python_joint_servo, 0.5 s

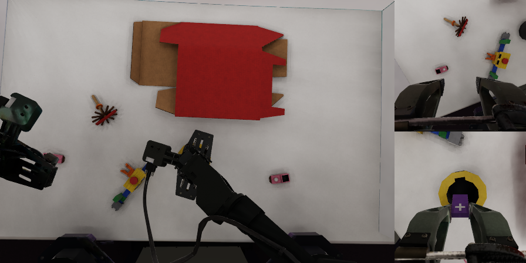R joints 46 16 18 -2 56 -25, 270 -8 117, 0 0 -100, 95 -31 0, 23. L joints 4 -15 25 -2 76 27, 290 303 261, 6 -4 -100, -43 -90 1, 52. Camera 298 -4 854, 7 -1 -100, -1 -100 1
right.servo_j([0.800, 0.280, 0.308, -0.027, 0.981, -0.431])
right.gripper.move(0.023)
left.servo_j([0.074, -0.267, 0.441, -0.039, 1.324, 0.472])
left.gripper.move(0.052)

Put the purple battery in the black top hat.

right.servo_j([0.795, 0.304, 0.296, -0.027, 0.974, -0.423])
right.gripper.move(0.000)
left.servo_j([0.074, -0.264, 0.437, -0.038, 1.324, 0.470])
